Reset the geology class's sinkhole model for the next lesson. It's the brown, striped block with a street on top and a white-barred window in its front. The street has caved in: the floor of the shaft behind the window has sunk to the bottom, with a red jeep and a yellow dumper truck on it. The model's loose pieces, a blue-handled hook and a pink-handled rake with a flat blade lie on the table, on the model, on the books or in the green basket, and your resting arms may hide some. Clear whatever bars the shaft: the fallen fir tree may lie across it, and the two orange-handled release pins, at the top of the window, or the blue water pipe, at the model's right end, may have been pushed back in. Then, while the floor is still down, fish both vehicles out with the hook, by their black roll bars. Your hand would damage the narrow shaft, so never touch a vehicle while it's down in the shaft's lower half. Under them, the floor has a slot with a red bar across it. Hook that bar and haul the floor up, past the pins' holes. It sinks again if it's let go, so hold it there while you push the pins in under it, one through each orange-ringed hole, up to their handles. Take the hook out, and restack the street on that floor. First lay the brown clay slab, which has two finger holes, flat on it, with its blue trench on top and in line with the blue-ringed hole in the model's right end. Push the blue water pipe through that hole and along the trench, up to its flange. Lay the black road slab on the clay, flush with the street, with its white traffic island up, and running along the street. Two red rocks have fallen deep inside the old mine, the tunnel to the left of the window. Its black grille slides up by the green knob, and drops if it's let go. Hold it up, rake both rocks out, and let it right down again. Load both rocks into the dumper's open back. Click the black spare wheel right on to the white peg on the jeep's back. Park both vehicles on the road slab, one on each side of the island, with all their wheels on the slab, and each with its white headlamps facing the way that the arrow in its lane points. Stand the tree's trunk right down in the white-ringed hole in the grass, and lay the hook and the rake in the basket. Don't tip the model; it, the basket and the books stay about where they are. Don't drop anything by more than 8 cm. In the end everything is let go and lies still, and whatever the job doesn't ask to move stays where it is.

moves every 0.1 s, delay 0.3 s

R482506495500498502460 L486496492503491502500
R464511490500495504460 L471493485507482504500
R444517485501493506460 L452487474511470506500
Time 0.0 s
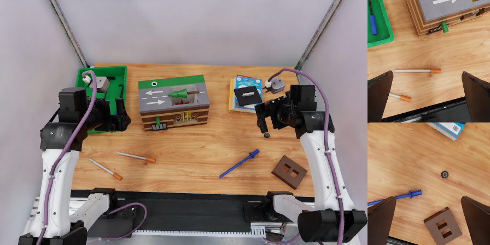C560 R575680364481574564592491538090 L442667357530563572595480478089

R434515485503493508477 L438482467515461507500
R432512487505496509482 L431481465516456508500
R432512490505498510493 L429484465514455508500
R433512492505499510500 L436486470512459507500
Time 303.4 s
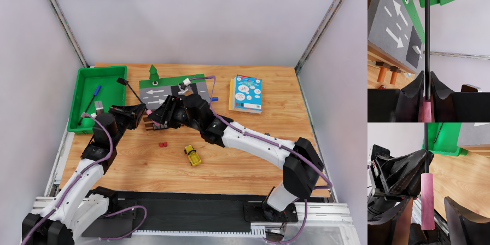C560 R470674363419530550548583529044 L460676377528519594513402516006

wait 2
R504498497
R509496494
R514494491
R517489489
R523483484
R527482481
R526486482
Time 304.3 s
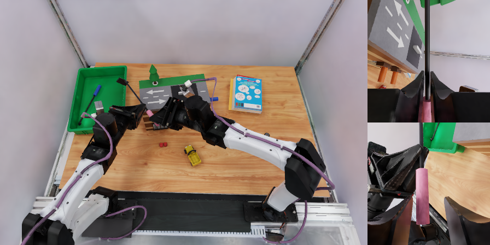C560 R473675361419531550549582529044 L460677377528519594513402516006

R521489485
R513496492
R507503496
R503505498
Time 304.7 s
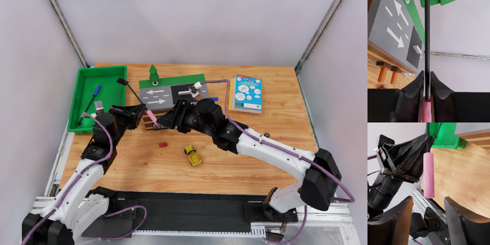C560 R480669355418528551547583530044 L460677377528519594513402516006

R502503498
R501501498
hold
hold
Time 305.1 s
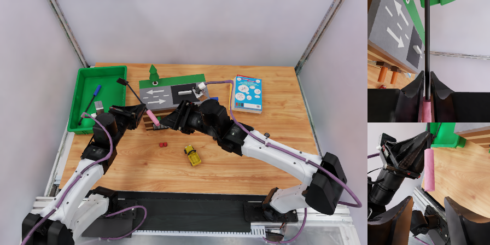C560 R482670355419529551548583529044 L460677377528519594513402516006

hold
hold
hold
hold
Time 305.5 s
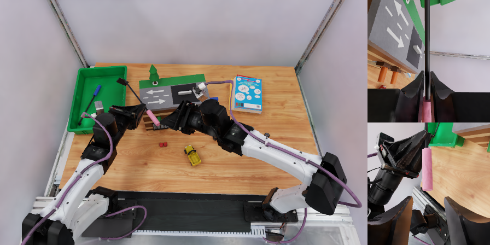C560 R482670355419530550549583529044 L460676377528519594513402516006

hold
hold
hold
hold
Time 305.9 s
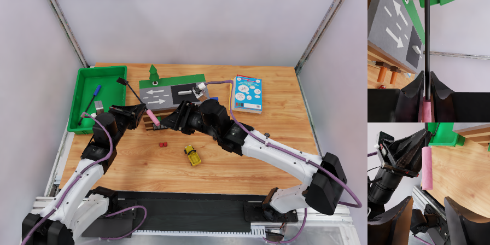C560 R482670354419530550548583529044 L460676377528519594513402516006

hold
L492497503504500508495
L484494506508500516495
L471491509513500529495
L464489510515500538495
L461490511515501546495
L461491511514501549495
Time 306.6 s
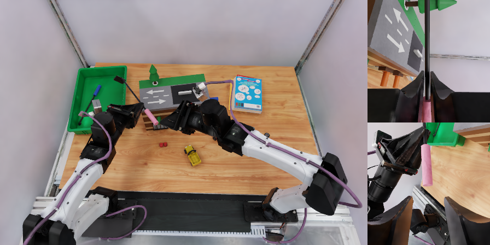C560 R482670354419530550548583529044 L455675379523517596523403512006

L462498514511501552495
L461506517508501553495
L461513522504500554495
L460515525503499554495
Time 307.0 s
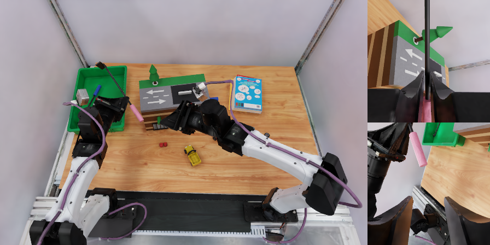C560 R482670354419530550548583529044 L441671383513512598560420502006

L462520531499497553495
L460525535496494552495
L462532534490492550495
L463537531486491549495
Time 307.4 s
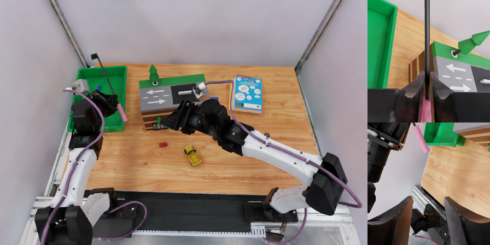C560 R482670354419530550548583529044 L430678390506518598590456503006

L467540529480493546495
L468543528476495544495
L468546531469497535495
L469551530463499527495
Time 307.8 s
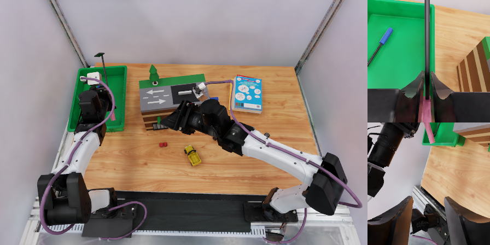C560 R482670354419530550548583529044 L420692401490532594599501511006

L473555523461501512495
L476561511460502501495
L483568495468501496495
L490571487476501496495
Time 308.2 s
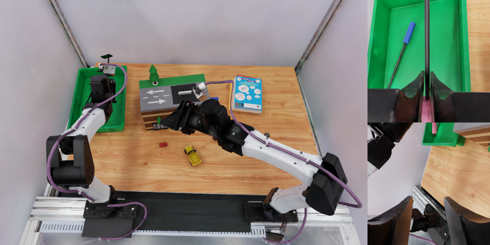C560 R482670354419530550548583529044 L412704415478553582595530506005

L501570483484502497495
L505564487491503498495
L505553489494503498495
L505541492497502498495
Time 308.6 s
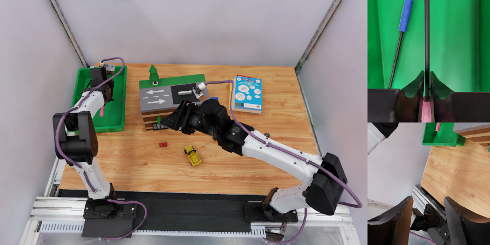C560 R482670354419530550548583529044 L406720416477572566596529501005

L504524496
L504515496
L503514494
L504515491497502499495
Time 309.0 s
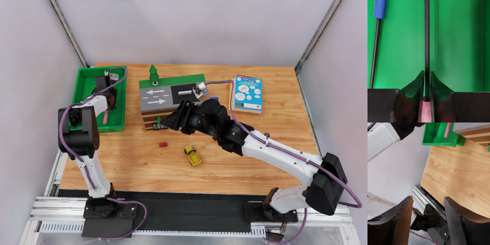C560 R482670354419530550548583529044 L406731415478574563596529500005

L504517489496502499495
L504517489496502499495
L503515490496502499495
L502510494
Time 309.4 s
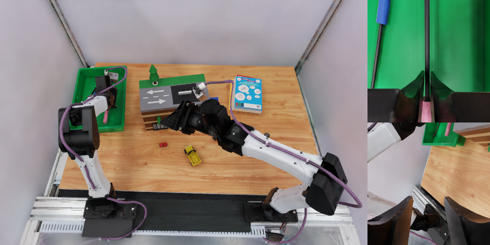C560 R482670354419530550548583529044 L406731416478573565596529500005

L501504498
hold
hold
hold
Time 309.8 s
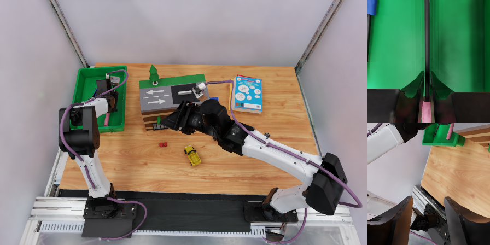C560 R482670354419530550548583529044 L407735413480575563596528498005

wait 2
R500500500500500500488 L500500500500499500516
R500500500500500500488 L500500500500499500516
R500500500500500500491 L500500500500499500514
hold
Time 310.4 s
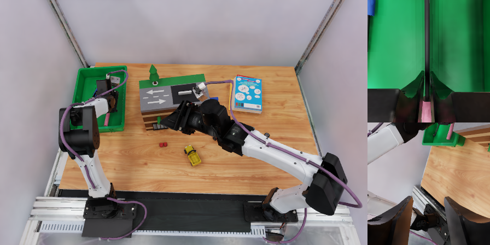C560 R482670354419530550548583529041 L407735413480575563596528497006

hold
hold
hold
R503506498504493494500 L500490498
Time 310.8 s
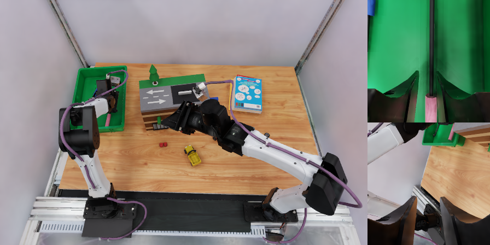C560 R482670354419530550548583529033 L407735413480575563596528497020

R507513496508486489500 L501480497
R511523494512476481500 L502466494
R512530491515468476500 L502452493
R508535489518462472500 L502438496503500500500
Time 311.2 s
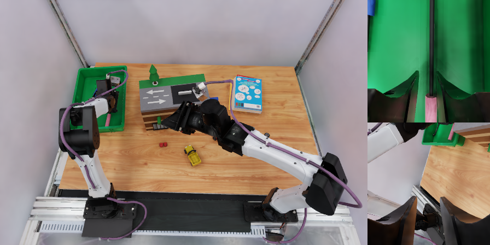C560 R483671354418531548550580533033 L407735413480576562596528497020

R505540488519459471500 L503430500505500500500
R502547488518457469500 L503439501505500500500
R502550490518457469500 L503453497
R497553496518457469500 L503470496
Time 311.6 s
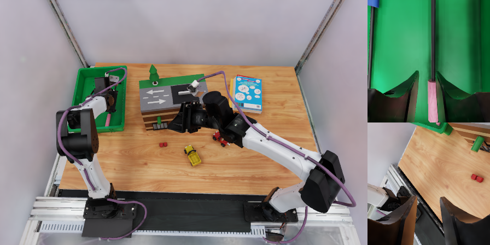C560 R486678355415544530553561560033 L408725410480577561596527497020

R495557499518457469500 L503478497
R488562504518457469500 L502479500
R482566507517457469500 L502477503503500500500
R477567509517458469500 L502476505504500500500
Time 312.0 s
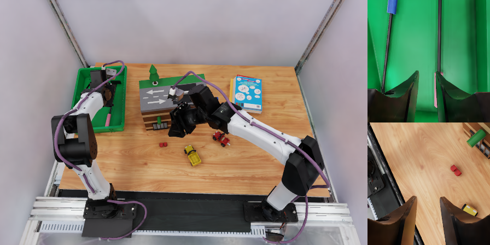C560 R485692357424564510539533586033 L408719409480577561596527496020

R478567512518460469500 L502476505504500500500
R487555509515468473500 L502478505505500500500
R496543505511474477500 L501484502503500500500
R506525499506484483500 L501493501
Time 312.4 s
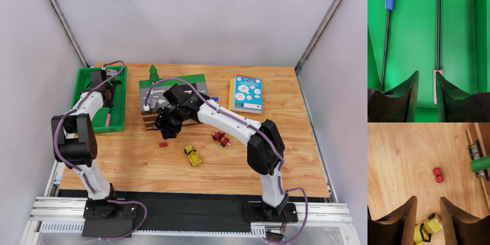C560 R474710363442581497507510599033 L408718409481577560596527496020

R508511497503490489500
R510506493500495492500 L500504499
R507505493499497494500 L500505499
R504504492498498495500 L500505500
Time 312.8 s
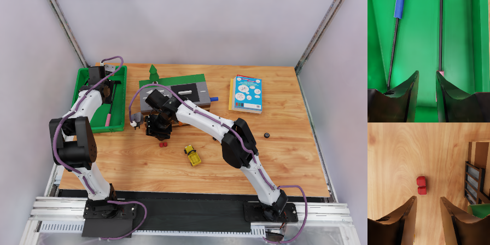C560 R471720366456589495488499599033 L408712410481575563596528497020

R503504493498499496500 L500504500
R502504493498499496500 L500504500
R502507494498499497500 L500504500
R502507496 L500504500
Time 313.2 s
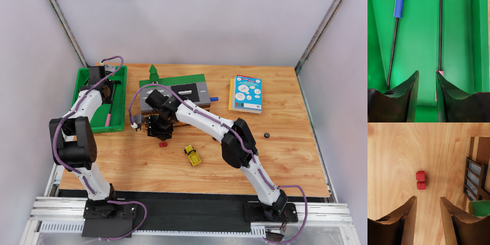C560 R472719366458591495486499599033 L408712410481575563596527497020

R501504498 L500504500
L500504500
L499504500
L499504500
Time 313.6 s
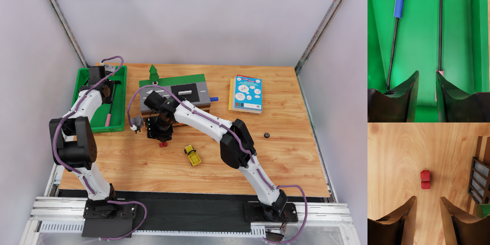C560 R473721364460592493485501599033 L408712410481575563596527497020

L500503500
hold
hold
hold
R497509499
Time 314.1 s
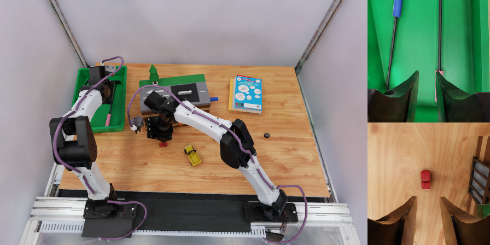C560 R473721364460592493485501599033 L408713410481576563596527497020

R493517498
R489526496
R484532495
R486533496
R489531499
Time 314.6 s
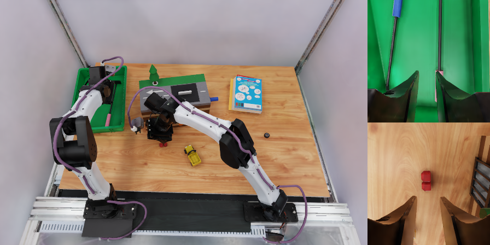C560 R472724363461592493484501599033 L408713410481576563596527497020

R493523502
R494517504
R495510504
R496508503
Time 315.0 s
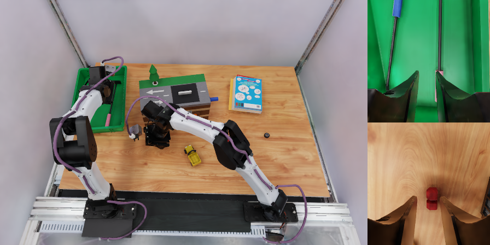C560 R470733361462592492483502599033 L408713410481576563596527497020

R498506502
R499505501
R500505501
R500505501
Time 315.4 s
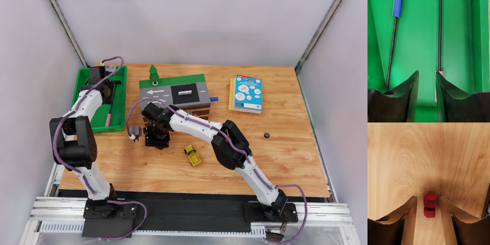C560 R469734362460591493483500599033 L408713410481576563596527497020

R500505500
R500504500
R500502500
hold
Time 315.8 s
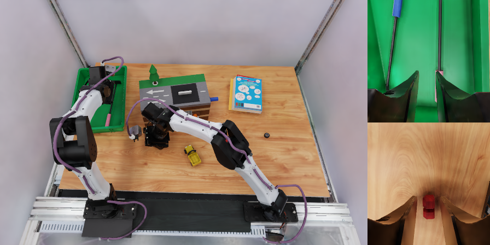C560 R469735362460591493484500599033 L408713410481576563596527497020

hold
hold
R499499500500499500468
R499499500500499500468
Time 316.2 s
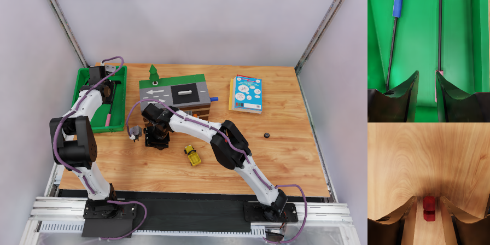C560 R469736362460592493485501599033 L408713410481576563596527497020

R500499500500499500480
R499498500500499500486
R499498500500499500486
R499498500500499500486
